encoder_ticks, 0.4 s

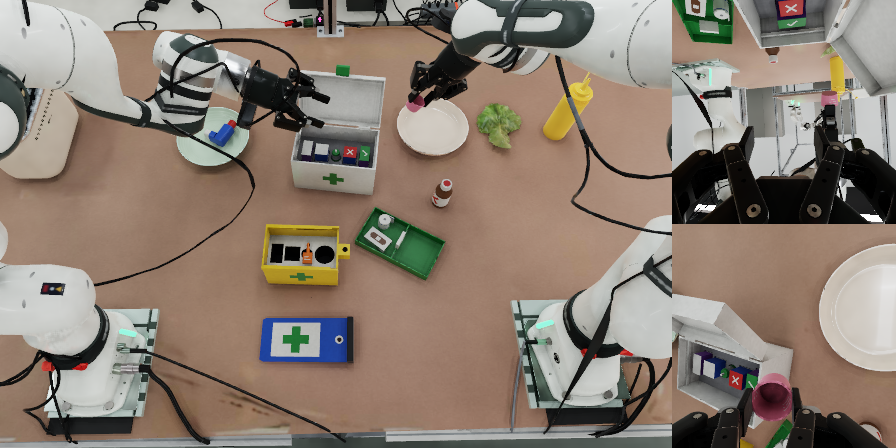R joints 56 3 -30 -126 36 137 1, 494 -201 234, 2 45 -89, 0 -89 -45, 37. L joints 0 18 -35 -120 -82 127 -46, 436 20 267, -18 -92 -36, 97 -22 7, 64. Camera -231 7 1070, 44 -1 -90, -3 -100 0
2690,2080,1703,611,2461,3604,2056,37,2053,2253,1653,681,1111,3499,1529,64

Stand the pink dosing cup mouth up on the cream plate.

2679,2204,1682,704,2357,3565,2120,0,2025,2247,1675,713,1273,3544,1415,64
